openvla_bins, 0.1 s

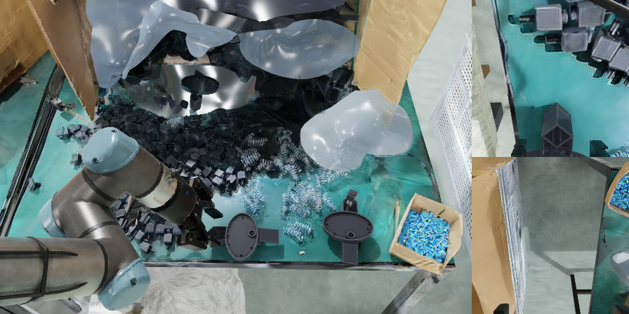R 575 -62 529, 8 11 99, -100 -2 8, 88. L -42 147 861, 51 51 69, 7 -82 56, 58. Camera 842, -5 -57 -82

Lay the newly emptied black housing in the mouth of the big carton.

128 128 128 128 128 128 255 128 129 130 128 128 128 168
